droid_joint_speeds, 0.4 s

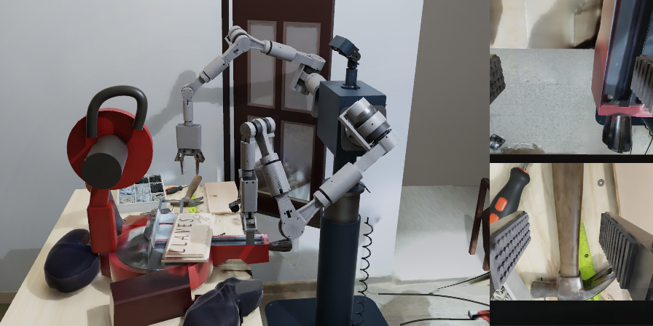R joints 22 86 92 60 21 49 100, 537 -217 104, 1 0 -100, -97 23 -1, 50. L joints 39 80 -92 -112 -54 151 -55, 371 431 137, -1 0 -100, 0 -100 0, 81. Camera 520 1711 838, -10 -93 -34, -99 11 0

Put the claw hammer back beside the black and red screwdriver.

[0.02, -0.02, 0.01, 0.02, -0.01, 0.01, -0.02, 0.36, 0.00, 0.00, 0.00, 0.00, 0.00, 0.00, 0.00, 0.00]
